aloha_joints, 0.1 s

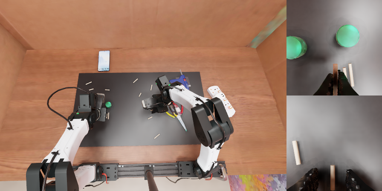R joints 24 119 74 -44 -25 -81, 315 -41 18, -13 41 -90, 97 25 -3, 29. L joints 1 82 40 -26 3 8, 300 240 66, 38 -6 -92, -14 -99 1, 4. Camera 80 33 853, 36 -2 -93, -3 -100 1
[0.021, 1.424, 0.692, -0.452, 0.060, 0.137, 0.04, 0.414, 2.082, 1.287, -0.772, -0.443, -1.414, 0.30]

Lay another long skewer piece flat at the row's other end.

[-0.004, 1.413, 0.577, -0.334, -0.013, -0.013, 0.00, 0.408, 2.083, 1.288, -0.773, -0.440, -1.414, 0.30]
